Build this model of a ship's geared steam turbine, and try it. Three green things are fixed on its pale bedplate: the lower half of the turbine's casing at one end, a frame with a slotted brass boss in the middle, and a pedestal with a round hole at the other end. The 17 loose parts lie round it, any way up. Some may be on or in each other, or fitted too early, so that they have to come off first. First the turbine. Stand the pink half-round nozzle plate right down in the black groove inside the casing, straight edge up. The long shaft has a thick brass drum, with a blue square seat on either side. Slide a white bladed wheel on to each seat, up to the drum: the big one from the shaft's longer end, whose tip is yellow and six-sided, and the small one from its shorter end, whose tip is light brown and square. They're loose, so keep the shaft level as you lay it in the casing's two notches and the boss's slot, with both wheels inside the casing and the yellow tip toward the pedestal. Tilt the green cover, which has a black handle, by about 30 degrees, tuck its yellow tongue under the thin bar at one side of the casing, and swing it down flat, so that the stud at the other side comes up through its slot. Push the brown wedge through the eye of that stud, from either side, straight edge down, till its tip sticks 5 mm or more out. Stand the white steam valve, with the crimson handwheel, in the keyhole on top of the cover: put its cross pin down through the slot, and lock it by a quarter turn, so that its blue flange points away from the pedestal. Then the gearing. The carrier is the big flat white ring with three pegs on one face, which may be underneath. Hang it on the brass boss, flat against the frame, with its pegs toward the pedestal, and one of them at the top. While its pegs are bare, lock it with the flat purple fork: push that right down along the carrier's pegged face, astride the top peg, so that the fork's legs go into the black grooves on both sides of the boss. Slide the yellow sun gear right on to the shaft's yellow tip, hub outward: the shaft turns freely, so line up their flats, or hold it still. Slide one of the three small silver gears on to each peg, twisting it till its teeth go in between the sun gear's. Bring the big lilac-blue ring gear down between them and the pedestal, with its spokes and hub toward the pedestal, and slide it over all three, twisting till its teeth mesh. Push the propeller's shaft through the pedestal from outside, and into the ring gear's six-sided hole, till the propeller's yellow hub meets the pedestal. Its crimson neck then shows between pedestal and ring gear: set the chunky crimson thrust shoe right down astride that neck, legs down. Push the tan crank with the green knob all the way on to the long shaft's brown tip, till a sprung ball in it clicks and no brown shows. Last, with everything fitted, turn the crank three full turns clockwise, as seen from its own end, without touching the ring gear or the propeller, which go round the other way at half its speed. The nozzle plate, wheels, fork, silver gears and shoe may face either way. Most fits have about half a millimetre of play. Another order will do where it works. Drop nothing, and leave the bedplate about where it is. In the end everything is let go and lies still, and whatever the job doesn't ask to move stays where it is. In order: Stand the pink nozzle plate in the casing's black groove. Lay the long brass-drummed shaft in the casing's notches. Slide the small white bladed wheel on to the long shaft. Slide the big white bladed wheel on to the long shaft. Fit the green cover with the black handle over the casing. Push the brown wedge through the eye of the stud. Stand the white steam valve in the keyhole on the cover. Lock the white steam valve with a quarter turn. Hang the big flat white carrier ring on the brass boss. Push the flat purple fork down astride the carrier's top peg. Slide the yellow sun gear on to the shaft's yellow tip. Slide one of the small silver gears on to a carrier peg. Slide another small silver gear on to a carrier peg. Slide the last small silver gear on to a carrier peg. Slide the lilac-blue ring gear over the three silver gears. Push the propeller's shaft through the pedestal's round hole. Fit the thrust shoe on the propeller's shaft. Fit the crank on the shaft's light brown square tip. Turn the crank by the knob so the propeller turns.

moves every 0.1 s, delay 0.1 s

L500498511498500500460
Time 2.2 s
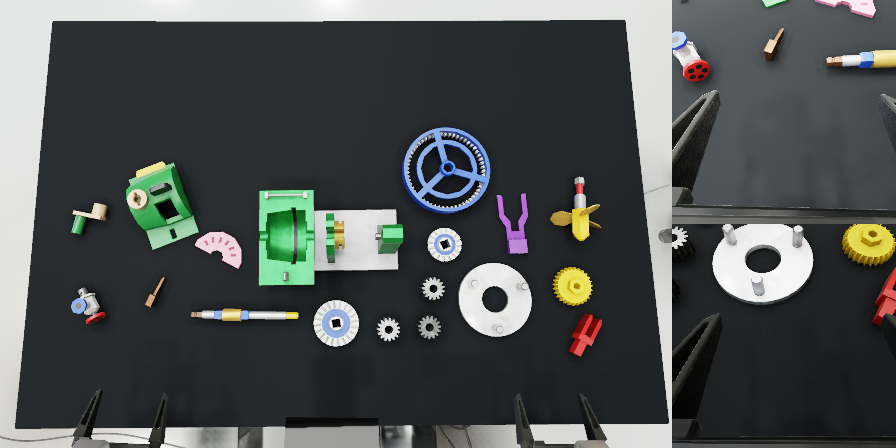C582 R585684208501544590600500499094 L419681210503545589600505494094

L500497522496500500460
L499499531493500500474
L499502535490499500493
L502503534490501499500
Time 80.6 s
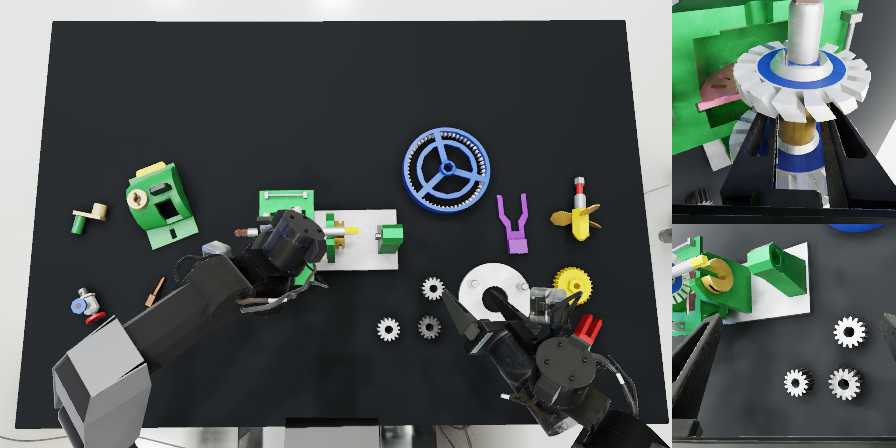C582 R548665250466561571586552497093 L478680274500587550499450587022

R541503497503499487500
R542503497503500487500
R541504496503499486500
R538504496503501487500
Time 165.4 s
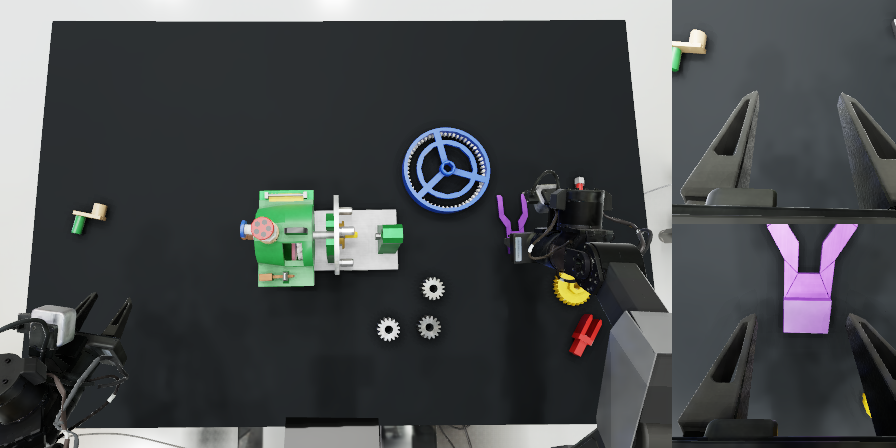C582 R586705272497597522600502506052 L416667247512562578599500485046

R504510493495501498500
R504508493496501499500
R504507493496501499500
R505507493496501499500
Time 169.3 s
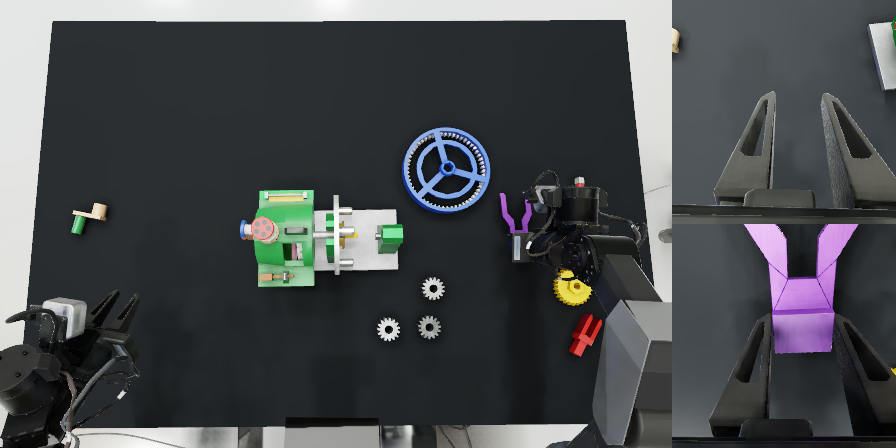C582 R586706271497598517600504499034 L423666249519563575598490483026

R490483504501508506490 L539499507496506492500
R486484504501509507490 L540500508497505493500
R482484504501509508490 L544500509497507492500
R487488503501505505490 L531500506497505494500
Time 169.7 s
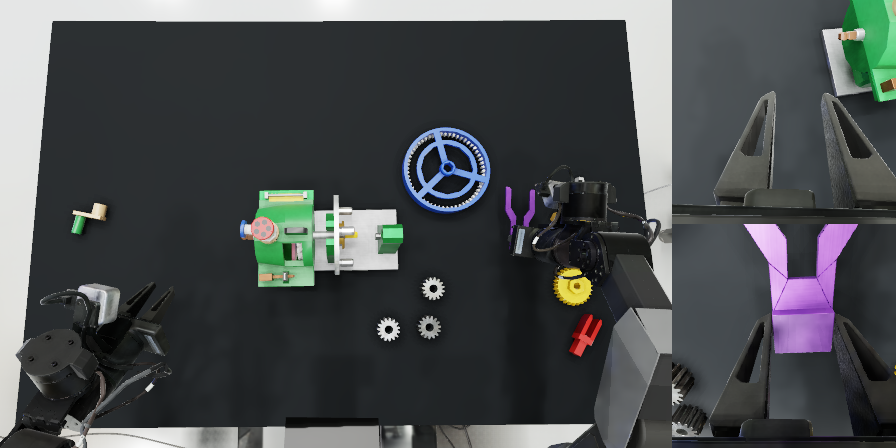C582 R583701272490598517598512485034 L437666252529564571596480479026

R487488504501505505490 L529500507497504495500
R484487504500508507490 L533500508497503495500
R481485505500509508490 L541501508497505493500
R487489503501505505490 L530502505498504495500
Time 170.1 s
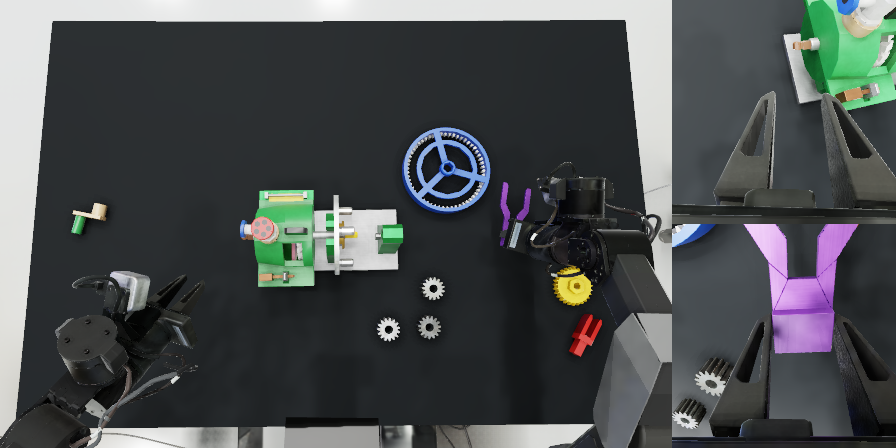C582 R577697273484597518595520475034 L449665254537563568593472476026

R487489503501505504490 L528503506497503496500
R483487503500508506490 L533501508497503495500
R479484504501509508490 L541501509497504494500
R486488503501505505490 L528503506497503497500
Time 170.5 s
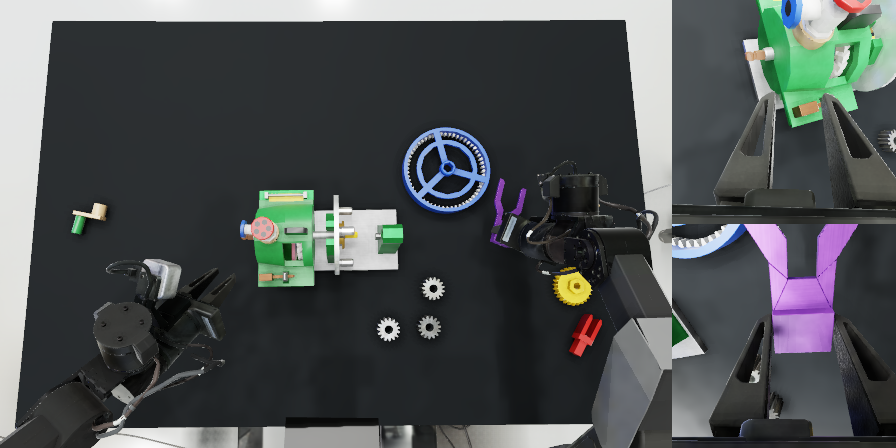C582 R572694274479596519589527464034 L460665256544562565589464473026

R486489503501505505490 L528503506497503497500
R483488504500508507490 L533502508497502495500
R479485504501509508490 L540503509497503494500
R486488503501505505490 L528505506498503497500
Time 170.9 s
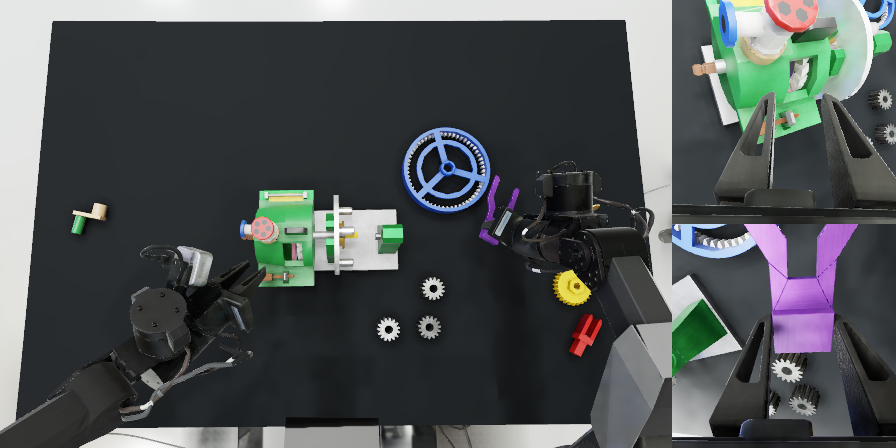C582 R566690275474594521582533454034 L472664259551560562586457472026

R485489503501505505490 L528504506498503497500
R483487505501508506490 L533502507497503496500
R479486505501508508490 L540501509497503494500
R486488504502505505490 L529505505497503497500
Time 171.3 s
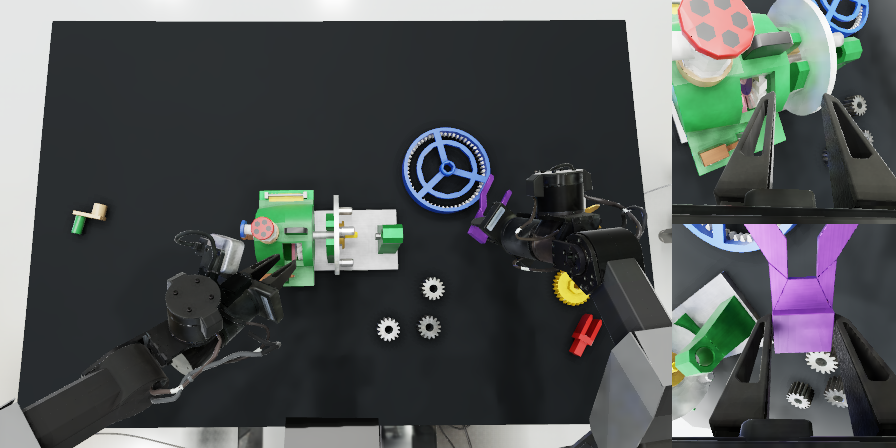C582 R560687276469592523574539445034 L483664262556559558582451470026

R486489503502505505490 L529506505497503497500
R483488503501508506490 L534504507497503495500
R480487503501509508490 L541504508497504494500
R487490502501505505490 L529506505497503496500
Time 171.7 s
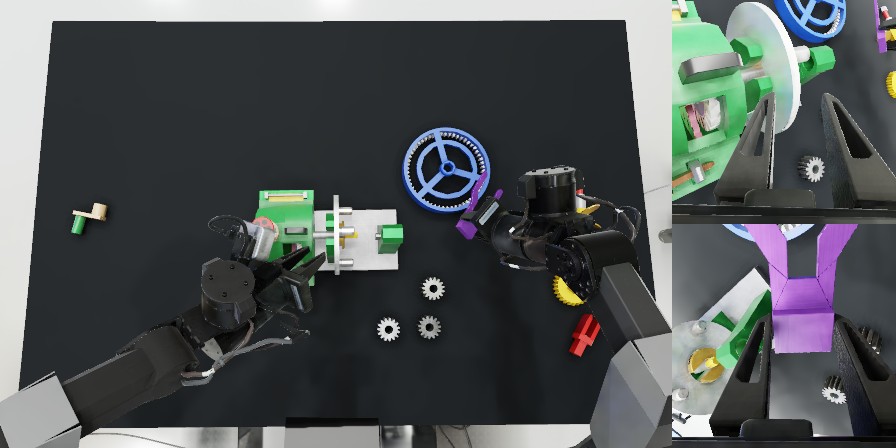C582 R554684277464589527565545438034 L494664264561557555578446469026

R487490502501505505490 L530506505497503496500
R484489503500509507490 L535506506497504495500
R480487504501509508490 L541505508497504494500
R488490502501505505490 L528509504497503497500
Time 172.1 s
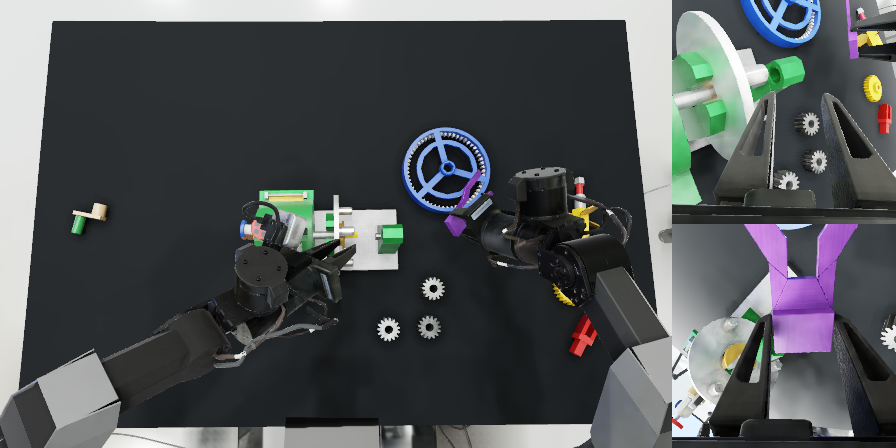C582 R549681278460586531553549431034 L506665267567554552573440468026

R489491501501505505490 L528509505497503497500
R487490502500508506490 L534507507496504495500
R483488502501509507490 L540506509497504494500
R488491502501505505490 L528510504497503497500
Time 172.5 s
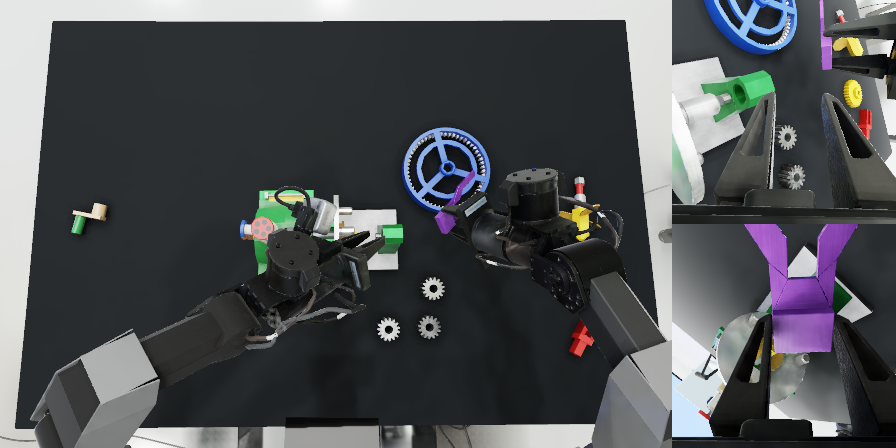C582 R544678279457584534542552426034 L517665271572550548568434468026

R491493501501505505490 L524512503497503498500
R493493502501507506490 L523509504497503497500
R492493501501507506490 L524507506498502496500
R493493500501506505490 L520509504498502497500
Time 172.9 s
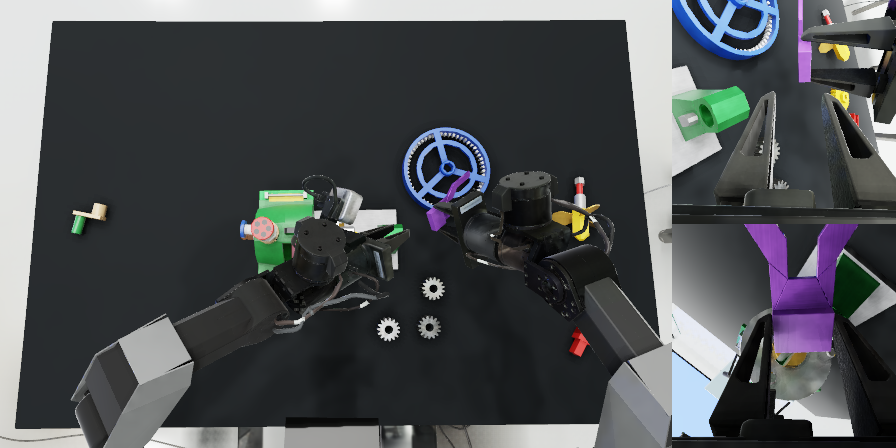C582 R541677280455581538531554422034 L525667273575548545564430468026

R495494500501504503490 L515509501498502499500
R497495500 L511508502498502499500
R499496500 L510507503
R499496500 L509507504
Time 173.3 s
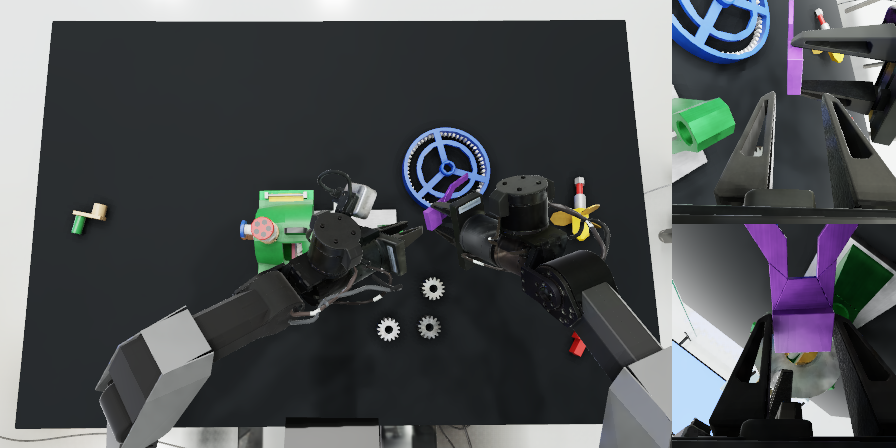C582 R539676280454579540526555421034 L530669274577547543562429468026

R499496500 L508508503498501499500
R499496501 L507508503
R500497501 L506508504
L505507503
